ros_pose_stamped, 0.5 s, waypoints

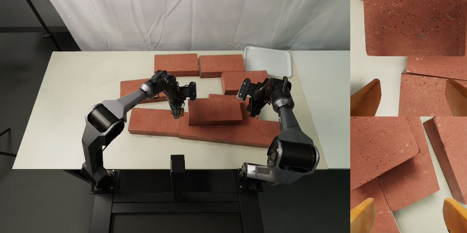R 294 -330 170, 34 0 -94, 85 -43 31, 76. L 295 -26 129, 7 -27 -96, -100 0 -7, 70. Camera -177 -5 952, 46 1 -89, -1 -100 -1
right_pose: {position: {x: 0.2944, y: -0.3299, z: 0.1700}, orientation: {x: 0.834, y: 0.525, z: 0.146, w: 0.093}}
right_gripper: {position: 0.0758}
left_pose: {position: {x: 0.2951, y: -0.0258, z: 0.1286}, orientation: {x: 0.697, y: -0.703, z: 0.121, w: 0.070}}
left_gripper: {position: 0.0703}

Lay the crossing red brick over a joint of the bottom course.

right_pose: {position: {x: 0.2984, y: -0.3299, z: 0.1500}, orientation: {x: 0.761, y: 0.642, z: 0.086, w: 0.042}}
right_gripper: {position: 0.0708}
left_pose: {position: {x: 0.2954, y: -0.0254, z: 0.1281}, orientation: {x: 0.699, y: -0.701, z: 0.121, w: 0.075}}
left_gripper: {position: 0.0699}
